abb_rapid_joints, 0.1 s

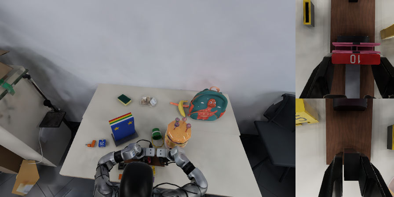R joints -47 -64 39 -13 13 36 67, 254 -134 31, 0 43 -90, 100 -1 0, 14. L joints -67 28 -53 -9 -14 66 -52, 255 -38 28, -1 -51 -86, -100 1 0, 45. Camera -78 -38 1030, 64 3 -77, 8 -100 3
T_ROB_R: MoveAbsJ [-47.2,-64.4,38.7,-12.6,13.3,35.9,67.0], vmax, fine, tool0;
T_ROB_R: g_MoveTo 14.0;
T_ROB_L: MoveAbsJ [-67.0,28.2,-52.8,-9.3,-14.4,65.5,-52.1], vmax, fine, tool0;
T_ROB_L: g_MoveTo 44.7;

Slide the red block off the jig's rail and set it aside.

T_ROB_R: g_MoveTo 0.0;
T_ROB_L: MoveAbsJ [-64.6,34.3,-51.7,-12.7,-14.7,62.8,-54.0], vmax, fine, tool0;
T_ROB_L: g_MoveTo 40.3;
